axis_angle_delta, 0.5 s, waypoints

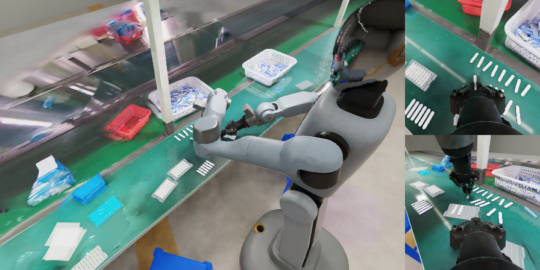R 524 -86 11, 64 50 -59, 61 -79 0, 0. L 604 10 22, 33 18 -93, 45 -89 -1, 8. Camera -13 731 1016, 43 -55 -72, -79 -61 0

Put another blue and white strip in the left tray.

right position: 0.0 0.0 0.0
left position: -4.9 -2.8 2.1; rotation: -0.56 -0.41 0.72 0.7; gripper: 0.0
